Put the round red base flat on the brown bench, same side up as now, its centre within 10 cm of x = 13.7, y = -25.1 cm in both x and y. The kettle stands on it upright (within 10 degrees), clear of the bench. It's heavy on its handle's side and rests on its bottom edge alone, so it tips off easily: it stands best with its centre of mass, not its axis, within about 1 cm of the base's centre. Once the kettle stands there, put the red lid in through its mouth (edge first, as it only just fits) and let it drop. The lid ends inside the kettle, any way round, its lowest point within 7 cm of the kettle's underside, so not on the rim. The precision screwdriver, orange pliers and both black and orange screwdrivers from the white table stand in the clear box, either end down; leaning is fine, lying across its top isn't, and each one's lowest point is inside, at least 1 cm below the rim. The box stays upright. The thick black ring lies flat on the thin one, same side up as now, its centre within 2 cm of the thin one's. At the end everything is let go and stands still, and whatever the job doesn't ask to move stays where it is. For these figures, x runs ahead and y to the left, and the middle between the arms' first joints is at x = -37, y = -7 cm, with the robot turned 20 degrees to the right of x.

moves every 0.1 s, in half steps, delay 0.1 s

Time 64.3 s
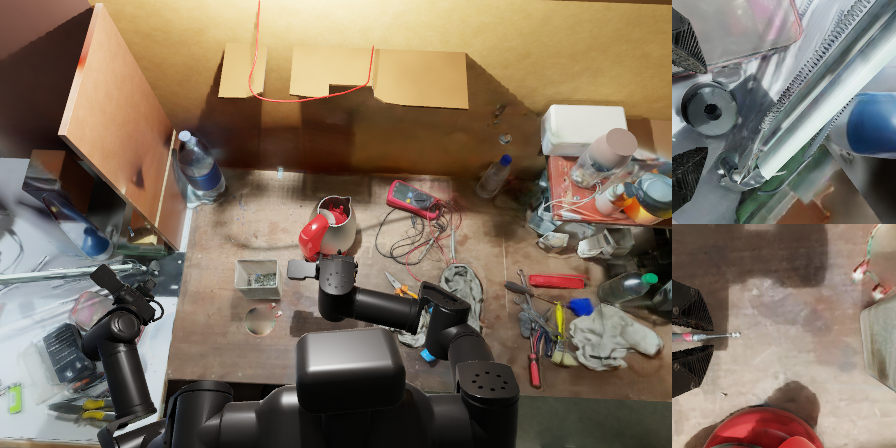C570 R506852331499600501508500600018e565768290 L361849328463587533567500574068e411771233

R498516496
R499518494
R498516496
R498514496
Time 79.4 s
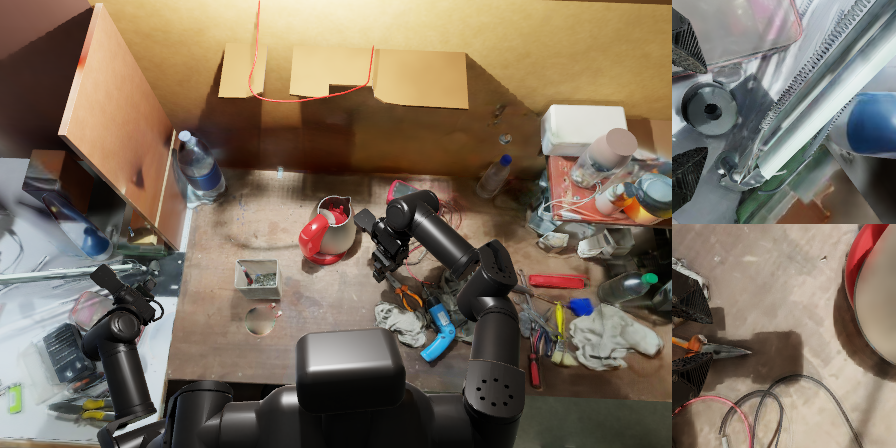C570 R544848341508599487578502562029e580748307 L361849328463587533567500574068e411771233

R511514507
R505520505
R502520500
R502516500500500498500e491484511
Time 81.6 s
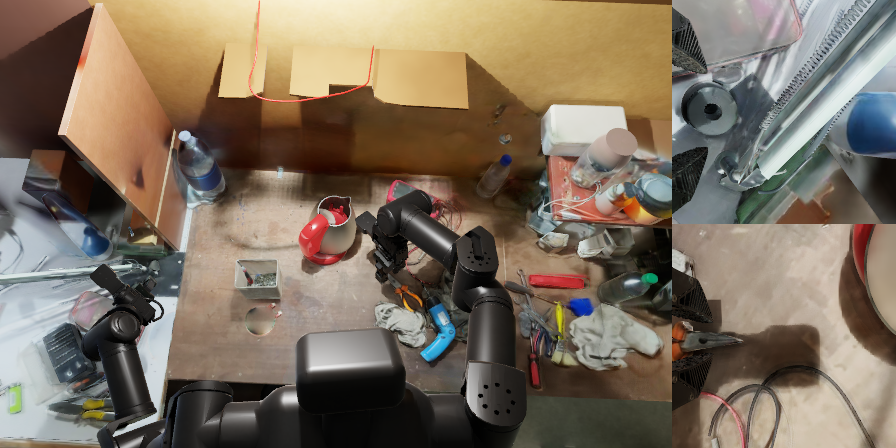C570 R547857342511598486579500561031e575743311 L361849328463587533567500574068e411771233

R504512500
R502514496
R500516496
R500516496
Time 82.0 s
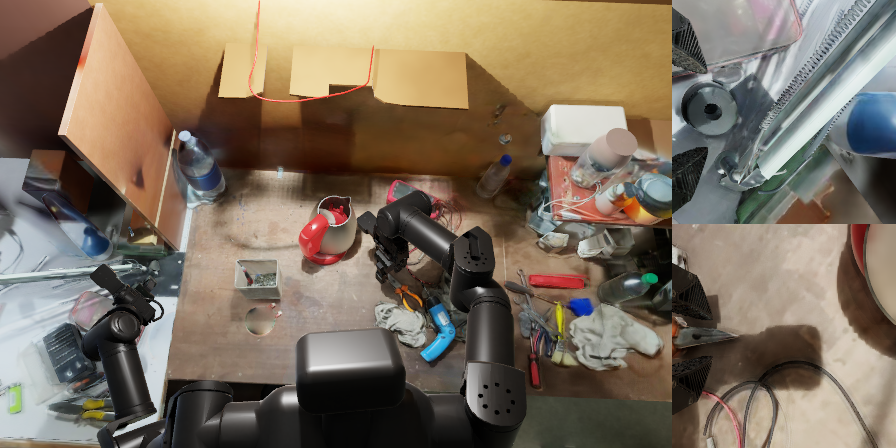C570 R547859343510599486580500561036e573744311 L361849328463587533567500574068e411771233

R500514496
R498512496
R498512496e492494503
R498510496e492494503
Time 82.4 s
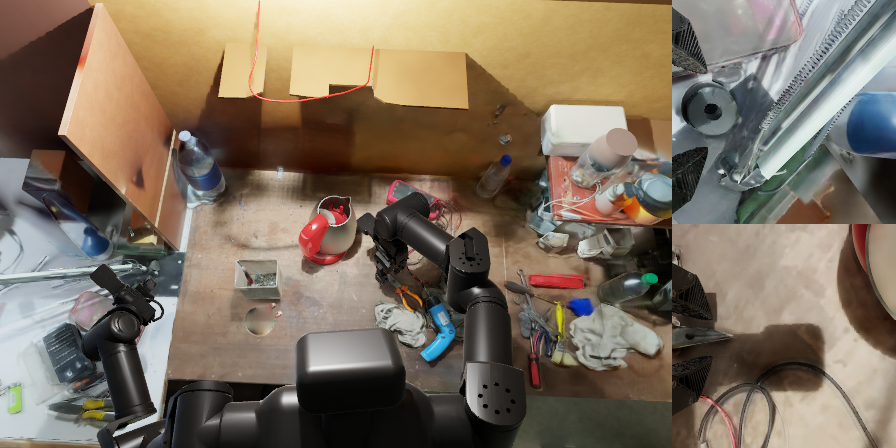C570 R547862343510598486580500560036e572744310 L361849328463587533567500574068e411771233

R506506503
R502506502
R500508500
R500508498
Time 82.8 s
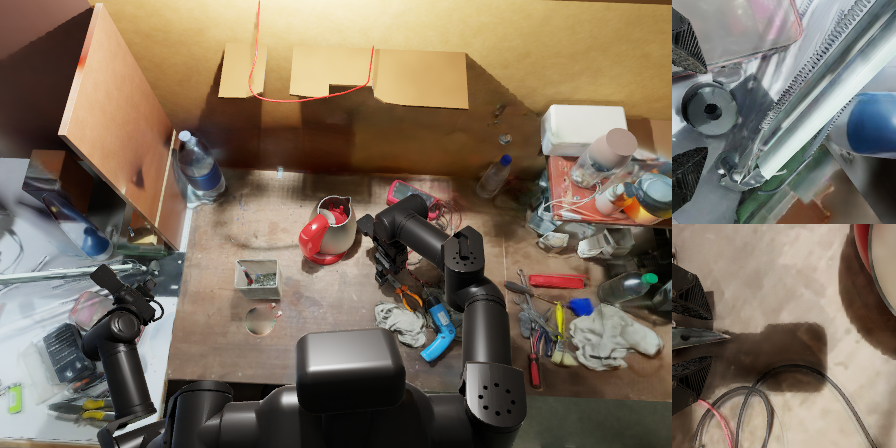C570 R548863343511598486580500561036e570744311 L361849328463587533567500574068e411771233

R498510496
R500500500
hold
hold
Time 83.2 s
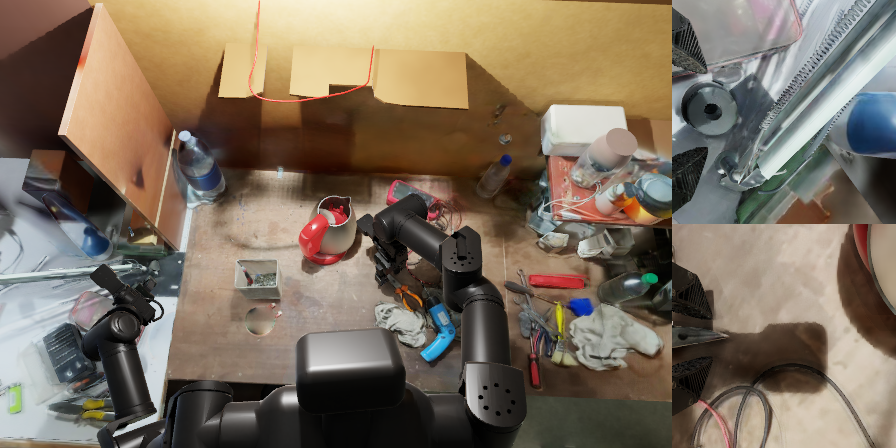C570 R548864343511598486580500561037e570744311 L361849328463587533567500574068e411771233

hold
R500498500
R500494500
R500494500500500500464
R500496500500502500464
R500498498500502500474
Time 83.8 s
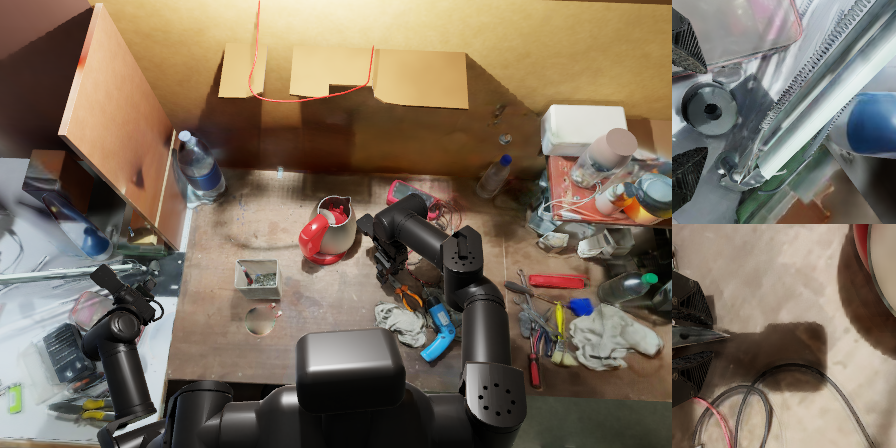C570 R547863343511598486579500561020e570744311 L361849328463587533567500574068e411771233

R500500498500500500488
R500500498500500500488
R498500498500500500488
R487476510
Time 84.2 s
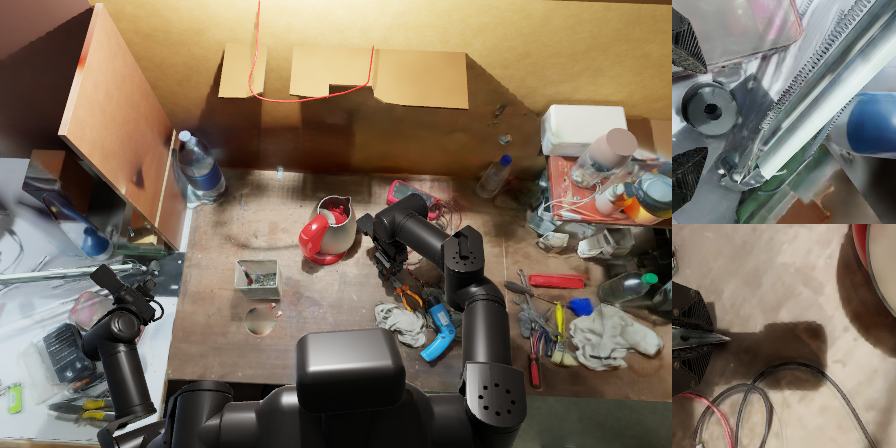C570 R548863343511598487579499561013e570743311 L361849328463587533567500574068e411771233

R475454523
R474426529
R483410520
R495444511
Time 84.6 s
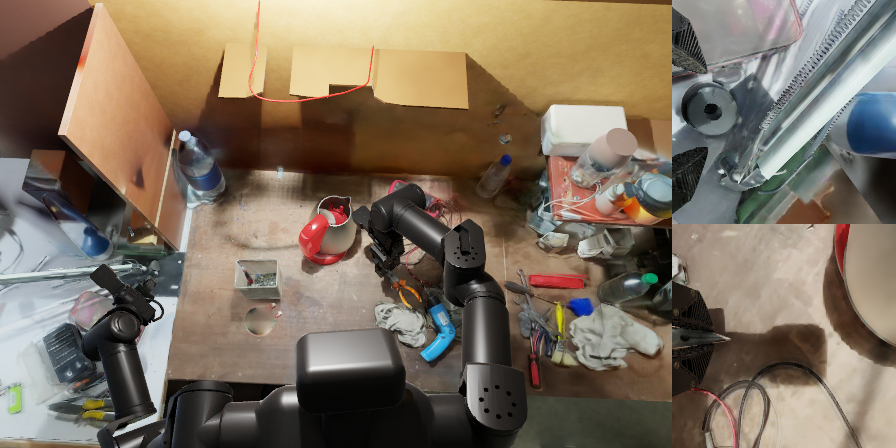C570 R544853346512598486579499561013e570740313 L361849328463587533567500574068e411771233

R499482508
hold
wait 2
R464474502505498509490
R431448508510496517490
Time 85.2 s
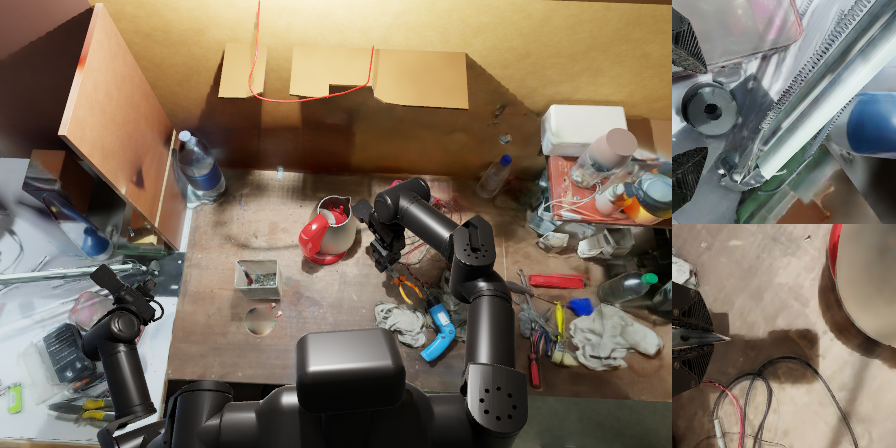C570 R543847347510599487579499561013e573737314 L361849328463587533567500574068e411771233

R416436512513494522490
R420436514513494522490
R418436512513496522490
R420434514516496520490
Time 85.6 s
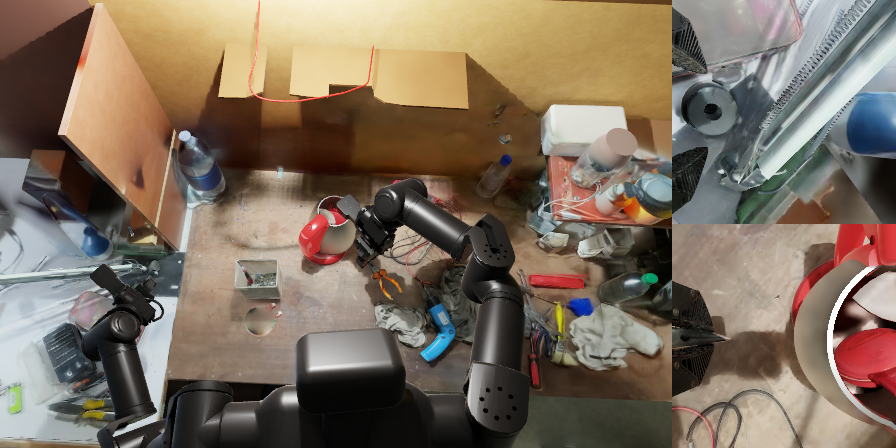C570 R526835349496600496577505564013e580735314 L361849328463587533567500574068e411771233

R416432512516494520490e520478504
R414430510517494522490e516480504
R418426510519494523490
R419426506517494522490
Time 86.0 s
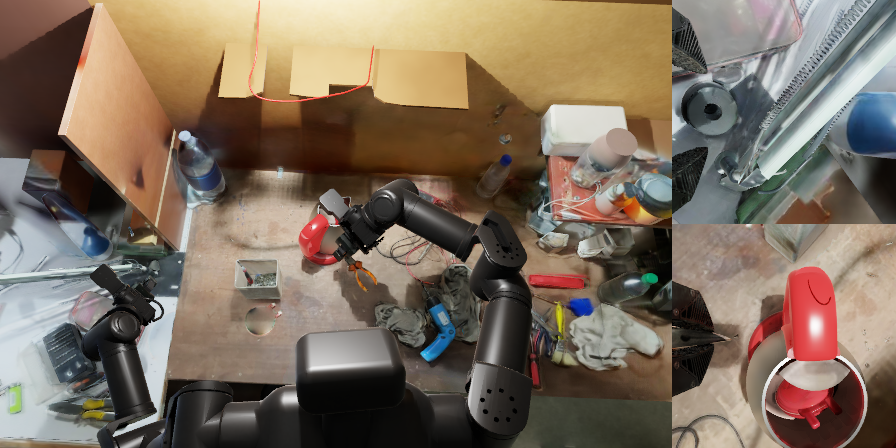C570 R508821351481598508573509568013e583733314 L361849328463587533567500574068e411771233

R415426502519494523490
R415424500521494525490
R418422496523492525490
R422422495525492525490
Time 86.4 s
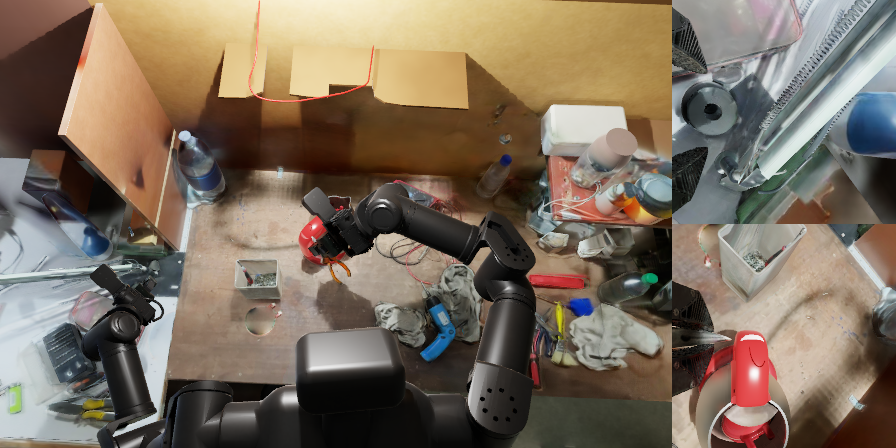C570 R491806352464591521568510572013e586733313 L361849328463587533567500574068e411771233

R421424490525494527490e506526487
R425426489525494527490e502532486
R424434483523494527490
R424438481523494525490
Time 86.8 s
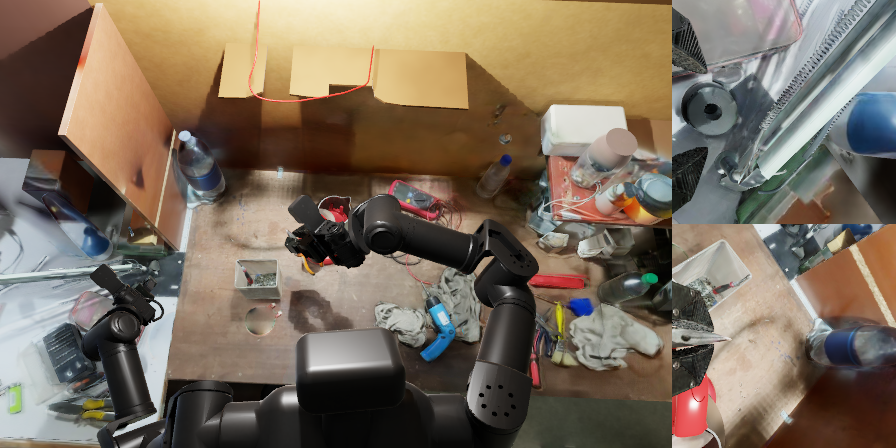C570 R475790351447577536564508577013e587737311 L361849328463587533567500574068e411771233

R430452477521496523490
R434462478519496523490
R436478476518498520490
R435488472520498521490
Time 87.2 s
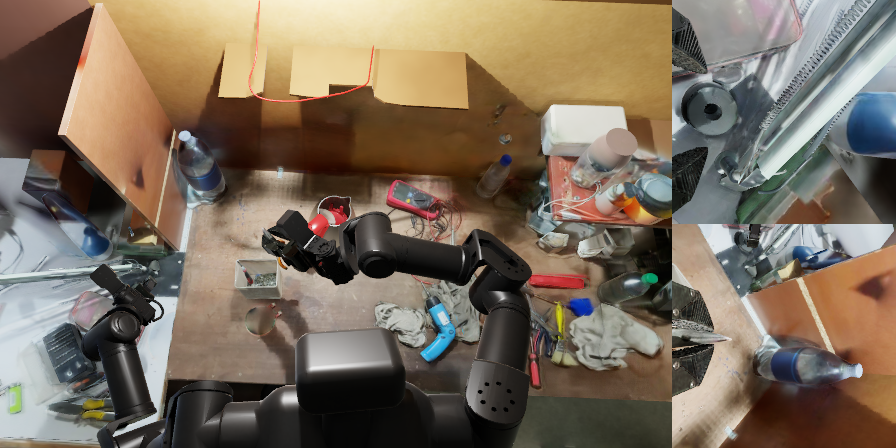C570 R461780349435560546561505579013e585743308 L361849328463587533567500574068e411771233

R438500466518498520490e475556471
R448508467512498516490e478552469
R457512471508500513490
R476506483503500508490
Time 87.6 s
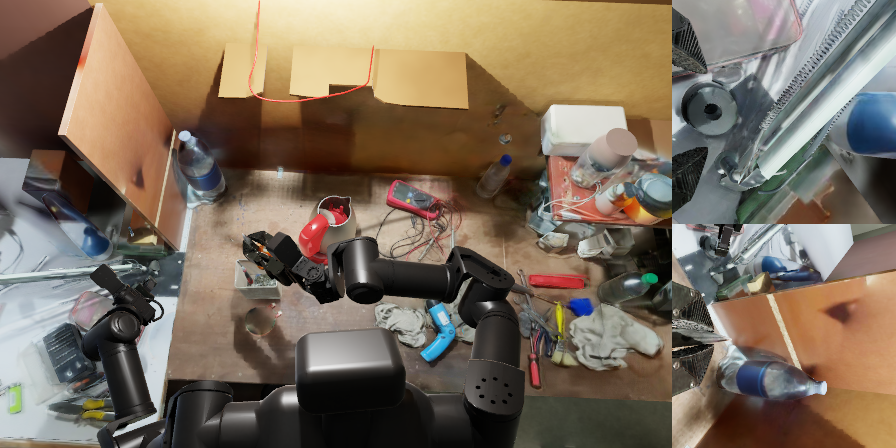C570 R450779345428545553561502580013e581752304 L361849328463587533567500574068e411771233

R482508486501498506490
R479502493507500507490
R477506487505500507490
R481504488503500504490
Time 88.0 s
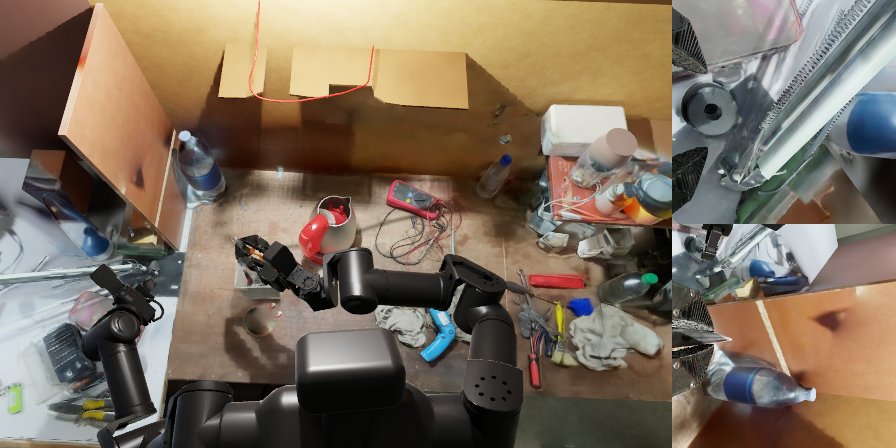C570 R446780343426539555561502580013e579755301 L361849328463587533567500574068e411771233

R483502492503500504490
R483500492505500507490
R485504492503500504490
R487504490502500504490
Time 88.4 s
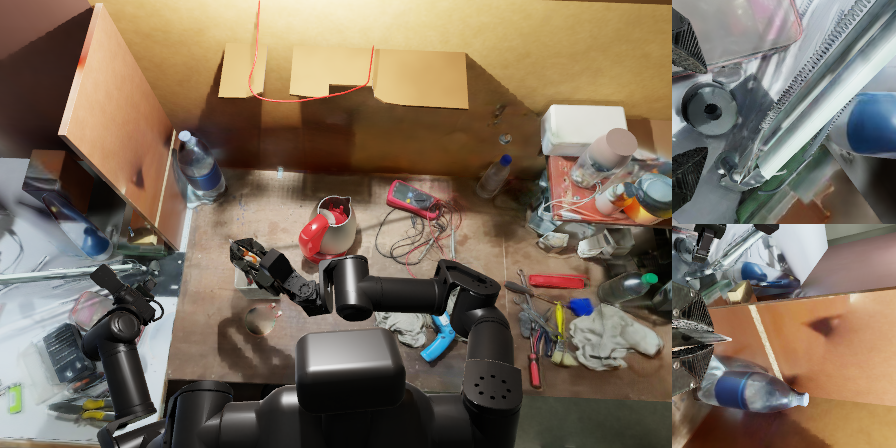C570 R443780342425535557561501579013e577758300 L361849328463587533567500574068e411771233

R491498495
R494500497
hold
hold
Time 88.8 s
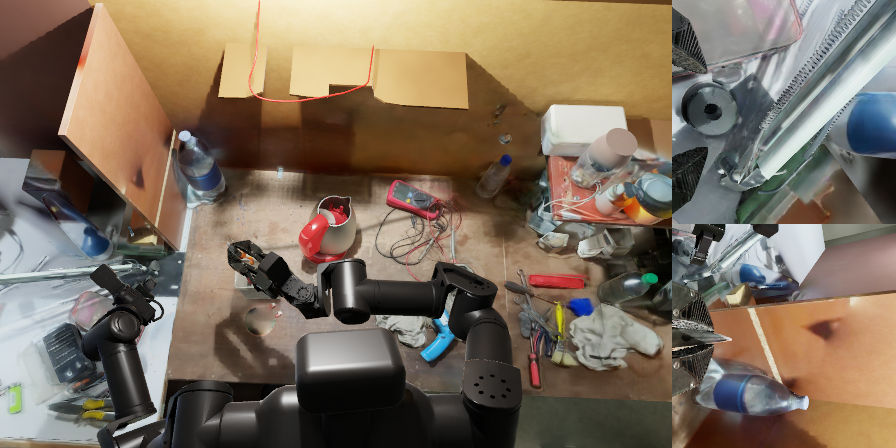C570 R442781341425534557561502579013e576759299 L361849328463587533567500574068e411771233

hold
hold
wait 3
R500526498
R498552498498500498490
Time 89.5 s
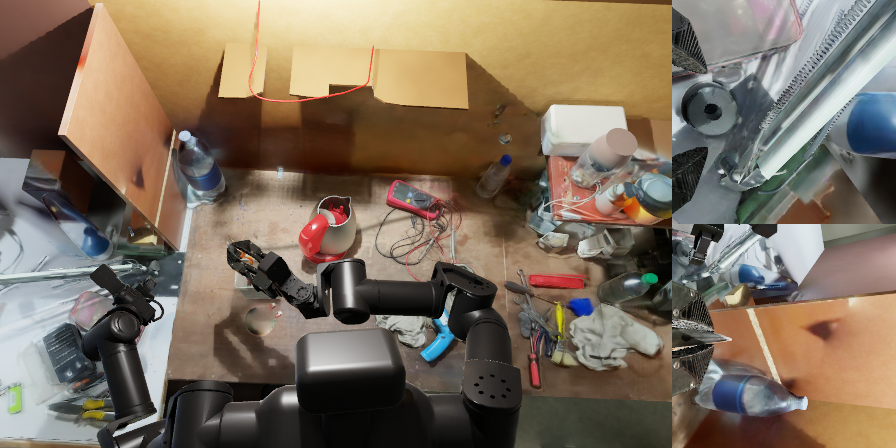C570 R441781341424532557561502579013e576759298 L361849328463587533567500574068e411771233

R501572494
R498566496
R500566496
R502568496
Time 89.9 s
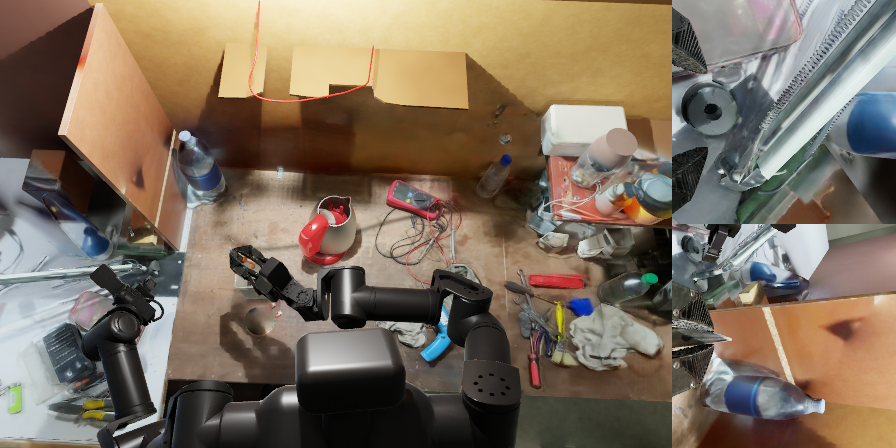C570 R441793341425534557561502579013e575762296 L361849328463587533567500574068e411771233

R502568498
R500568496
R500562496e489524471
R500554496e489522472
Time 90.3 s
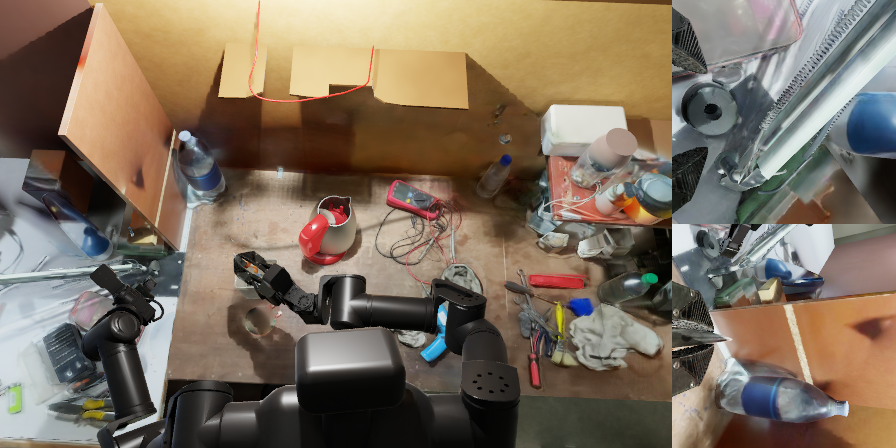C570 R441805341425534557561501580013e574765292 L361849328463587533567500574068e411771233

R502542498
R500522500
R498518498
R498520498
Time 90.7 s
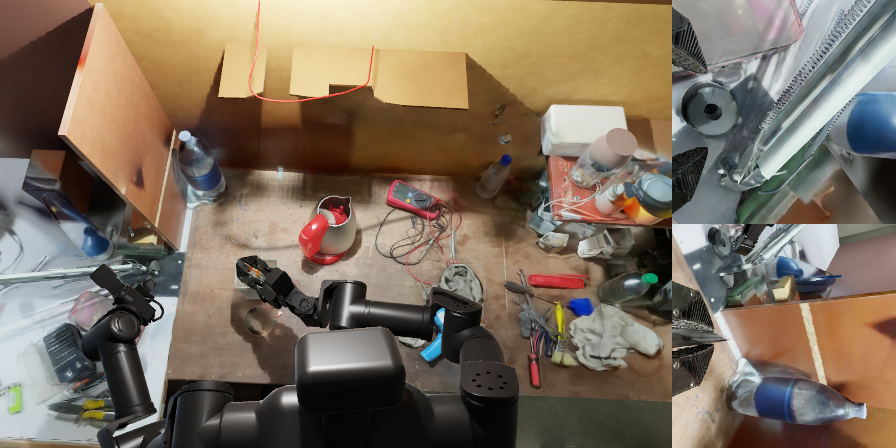C570 R441812341425534557561502579013e573768288 L361849328463587533567500574068e411771233

R500524498
R500520498
R500514498
R500516498
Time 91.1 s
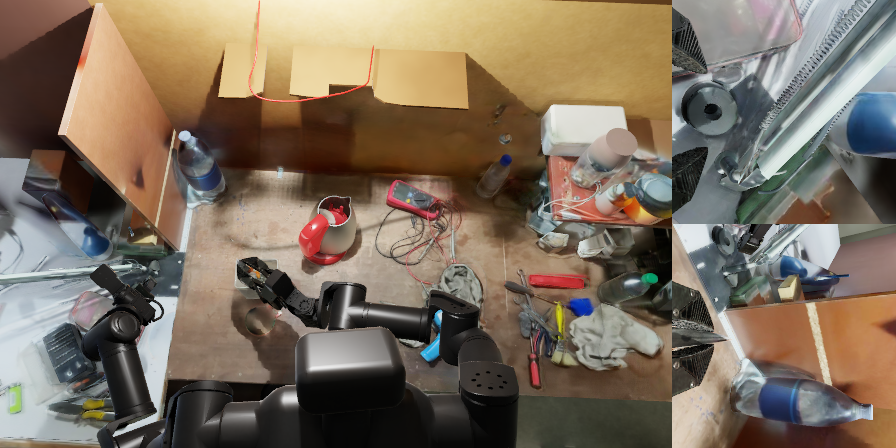C570 R441816341425534557561502579013e572769287 L361849328463587533567500574068e411771233

R500516498
R500514498
R500506498
hold
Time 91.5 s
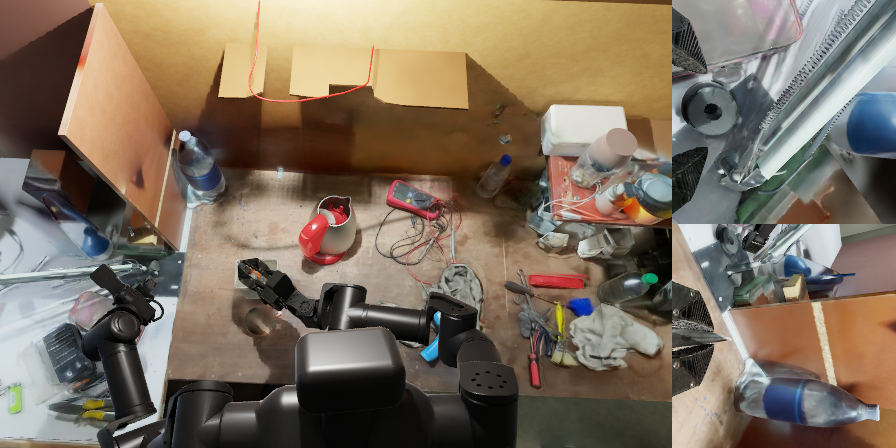C570 R441818341425534557561502579013e571770287 L361849328463587533567500574068e411771233

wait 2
R500500498500500500516
R500500498500500500516
R500500498500500500513
R502502500500500498506
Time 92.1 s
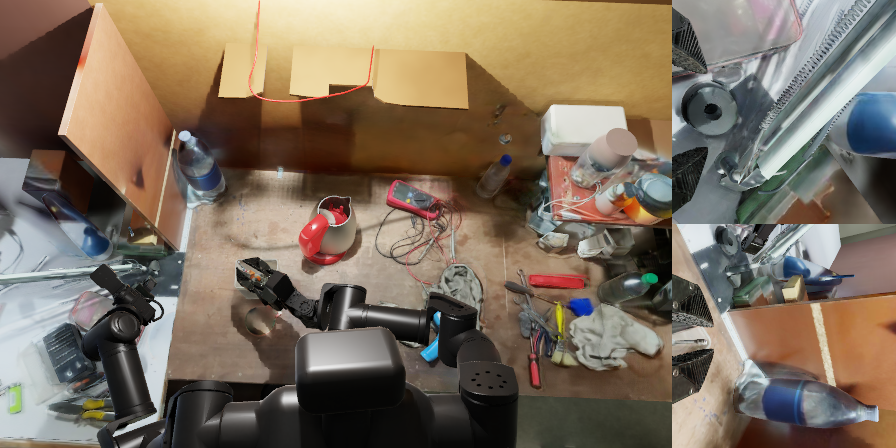C570 R441818341425534557561502579024e571770287 L361849328463587533567500574068e411771233

R520488486
R535474474
R550474470
R558478469
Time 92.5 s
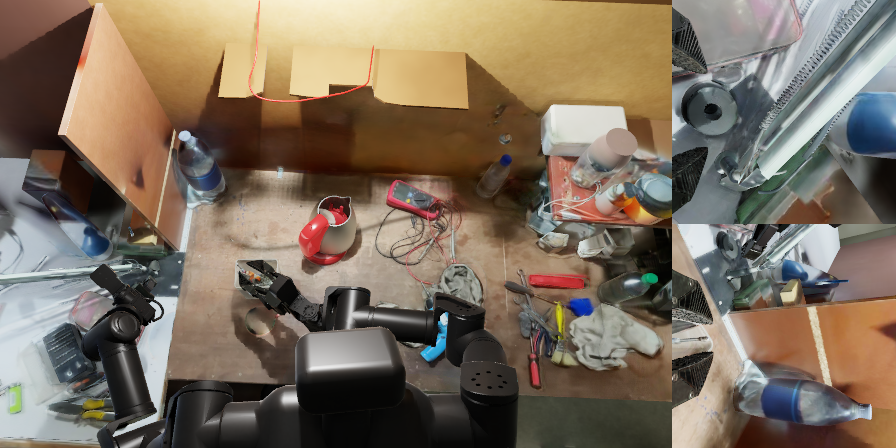C570 R445814337425534557561502579027e577769286 L361849328463587533567500574068e411771233

R564490468
R566498468
R566506468
R566506470e563494465
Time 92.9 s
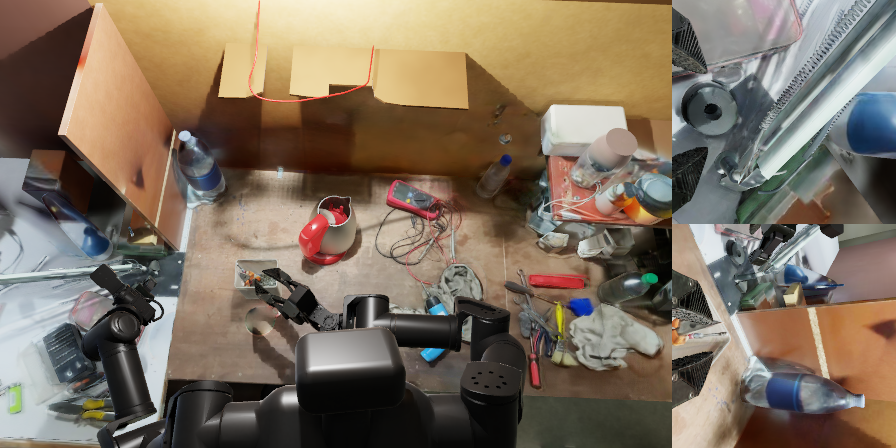C570 R457810330425534557560501580028e589767284 L361849328463587533567500574068e411771233

R566506468498500498505e561492463
R568504470498502500505
R562494473498502500522
R554494474498500498520
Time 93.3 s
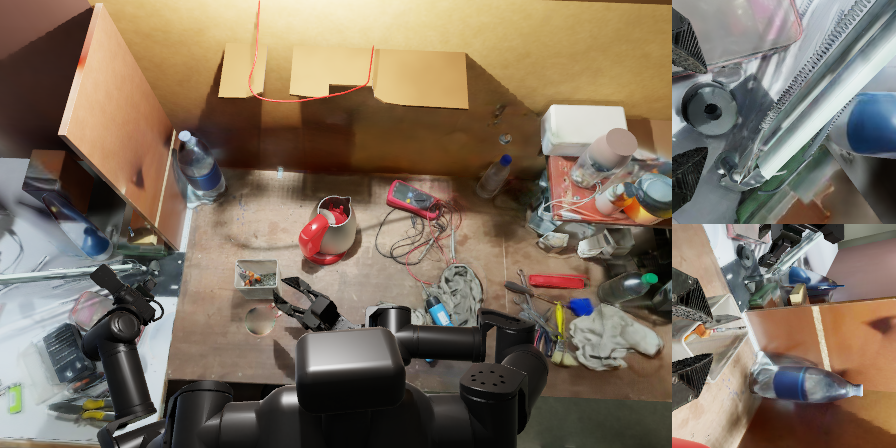C570 R469809324425533557561502579033e601765278 L361849328463587533567500574068e411771233

R538494483500500498514
R532488488500500498527
R530480486498500498524
R532476488498500498540
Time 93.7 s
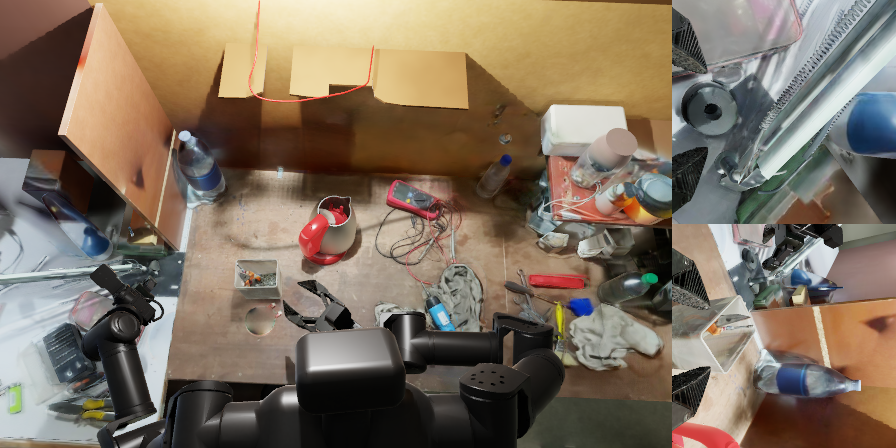C570 R476806320425534556560502580060e608761276 L361849328463587533567500574068e411771233

R531476490500502500529
R521488496500502500519
R508500497500500498508
R504504498
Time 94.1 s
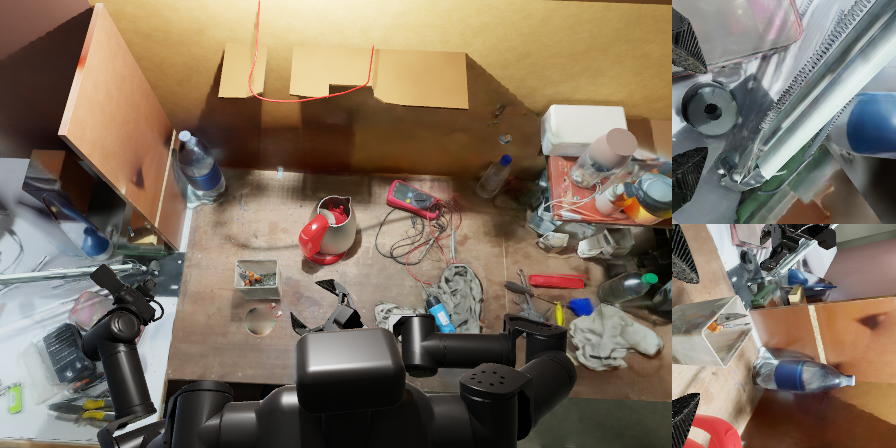C570 R480802318425534557561502579094e613758274 L361849328463587533567500574068e411771233

R502504500
R504504502
R504504502
R504504502
R504504502
R504504502
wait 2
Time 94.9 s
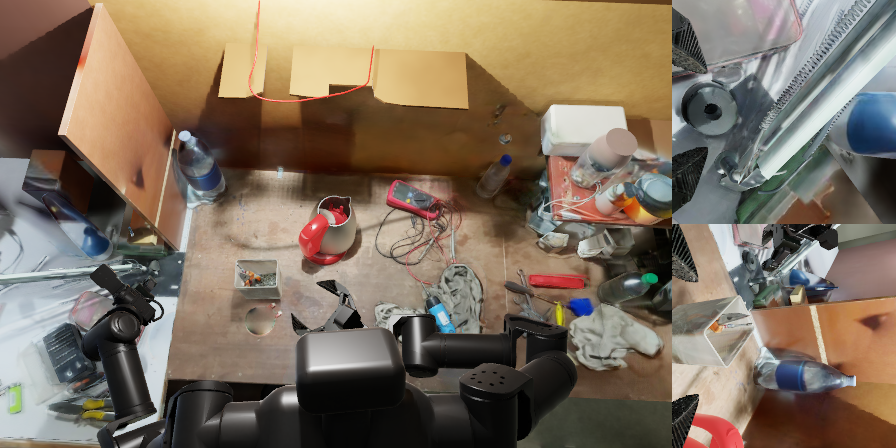C570 R481803318425534557561502579095e613758274 L361849328463587533567500574068e410770233

hold
L498500486492516501500
L493498473486530500500
L486496464484536502500
L488500462482536502500
L489500460480534502500
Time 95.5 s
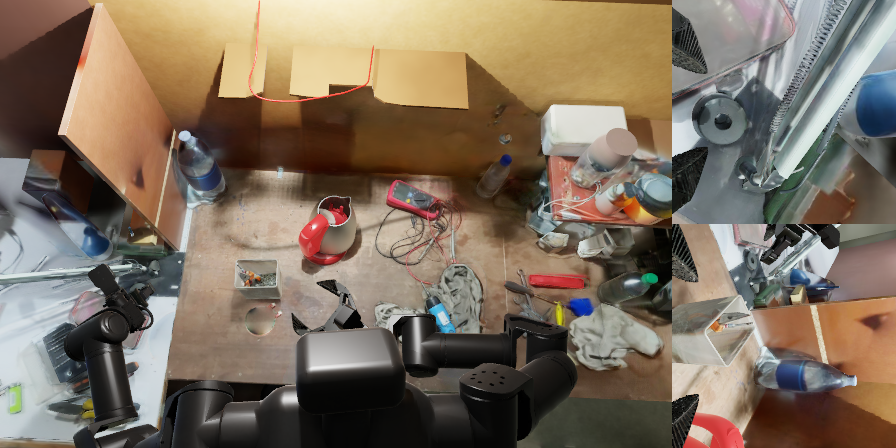C570 R481803318425534557561501579095e613758274 L360849323470589533581506559068e402764231

L488498462482534502500
L491498461482536502500
L493500457482536502500
L495496457481536504500
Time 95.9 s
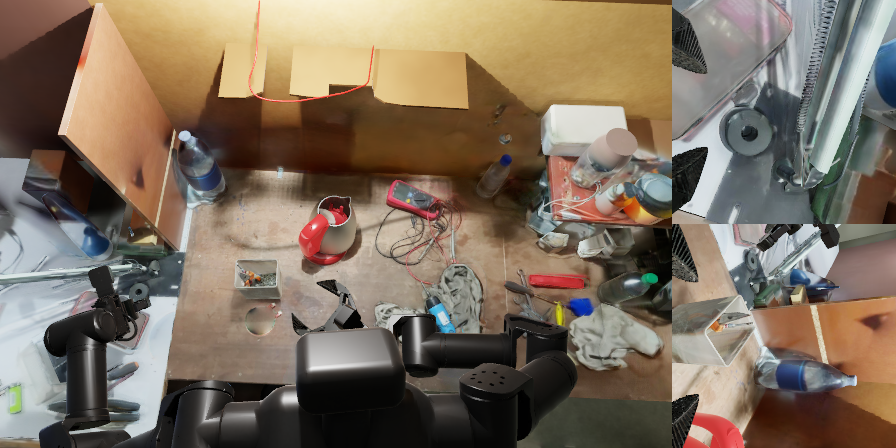C570 R481803318425534557561501579095e613758274 L358848316477593528593512535068e392753230

L497496455481536504500
L499496456482536502493
L500496454481534504493
L502494452481534504490e478452497
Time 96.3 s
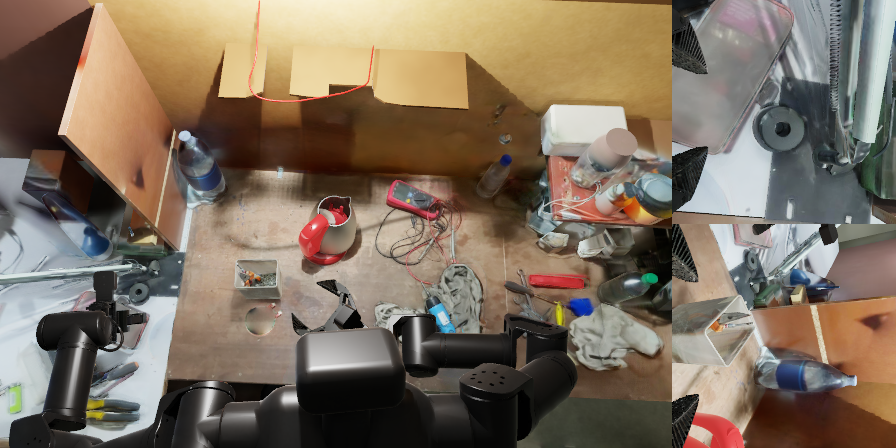C570 R481803318425534557561501579095e613758274 L357847308482596522598516508066e385741230

L506494452481536504493
L506492452481536504492
L508492453481536504494
L506494452481536504493
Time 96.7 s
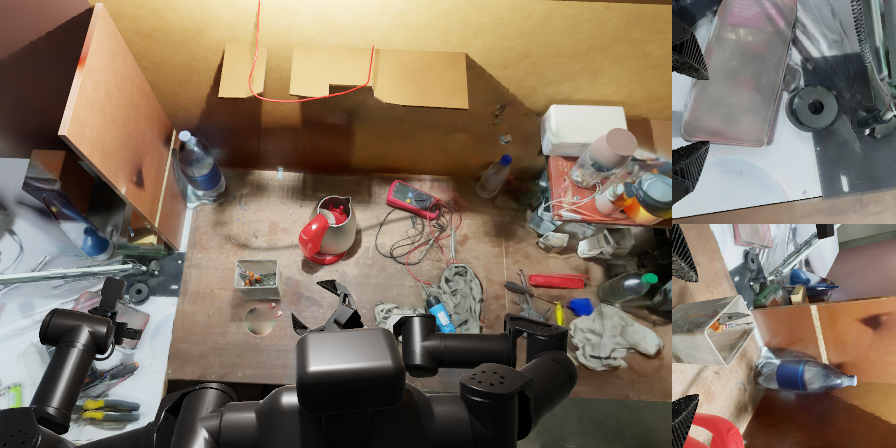C570 R481803318425534557561501579095e613758274 L358845299484598514596518481056e381731230

L508496453481534504495
L508498455481534504494
L509498459482536502500
L509498461482536502500
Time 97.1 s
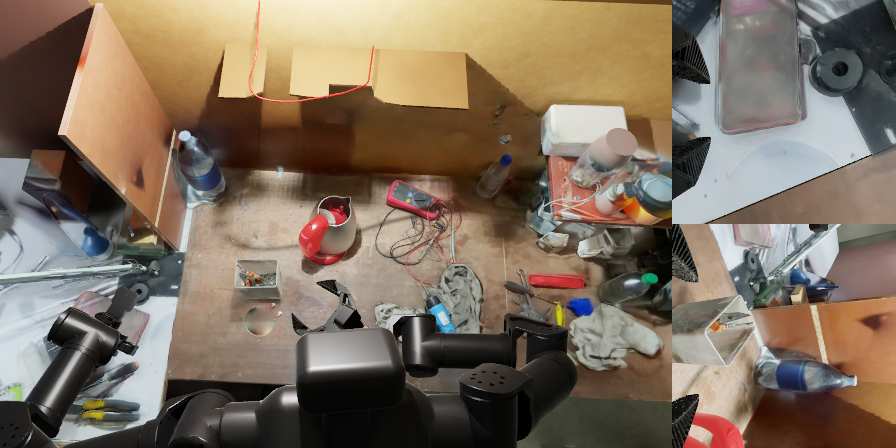C570 R481803318425534557561501579095e613758274 L359843291483598505587517455050e379723230

L509500461481534504500
L508500465481534504500
L508502467482534502500
L508504469482534502500
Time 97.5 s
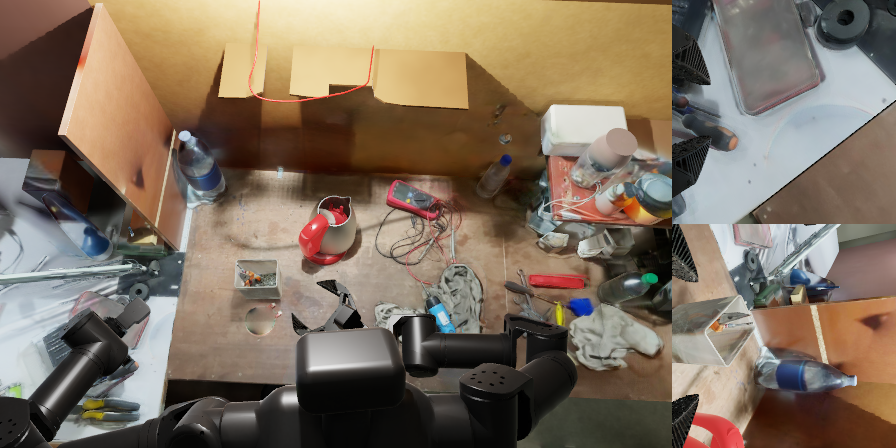C570 R481803318425534557561501579095e613758274 L359843284481598497572512432048e378720230

L508506467481534504500
L510512469481534504500
L510520467482534502500
L507526479488522501500
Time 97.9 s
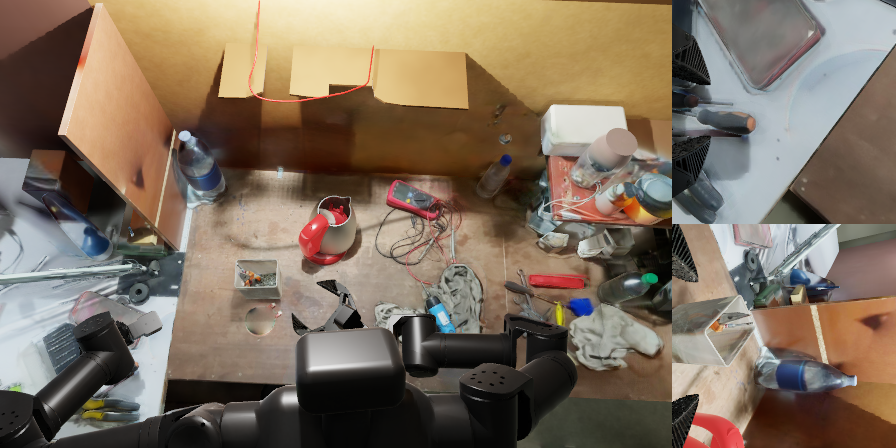C570 R481803318425534557561501579095e613758274 L360844279476597490552504415048e378718233

L504528484494506499500
L498522496
L498516498
L498514502498502500500
